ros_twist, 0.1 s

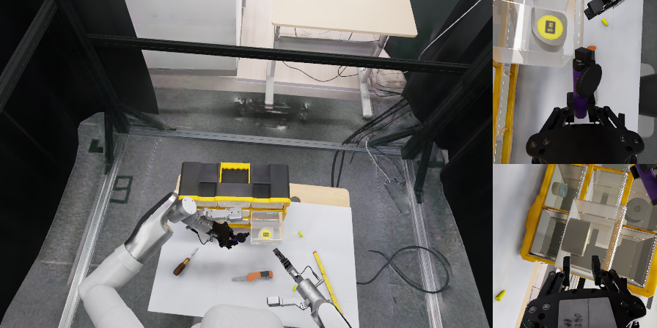R 352 -97 164, 74 62 -27, 8 31 95, 26. L 373 66 210, -8 -66 -75, -96 -14 22, 16. Camera 56 15 1346, 48 3 -87, 10 -99 2

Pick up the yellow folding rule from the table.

right_twist: {linear: {x: 0.008, y: -0.070, z: -0.050}, angular: {x: -0.54, y: 0.22, z: 0.43}}
right_gripper: {position: 0.027}
left_twist: {linear: {x: -0.010, y: -0.039, z: 0.043}, angular: {x: 0.21, y: 0.10, z: -0.21}}
left_gripper: {position: 0.000}
